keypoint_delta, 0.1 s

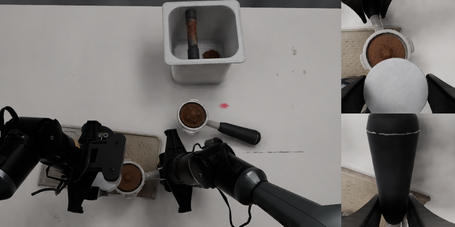R -11 852 179, -37 92 11, 17 18 -97, 26. L -127 766 157, 33 94 -5, -14 0 -99, 63. Camera 899, 0 94 35, 100 0 0

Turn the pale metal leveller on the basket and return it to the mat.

R500500500504504475495495525 L523492506505501543497498461
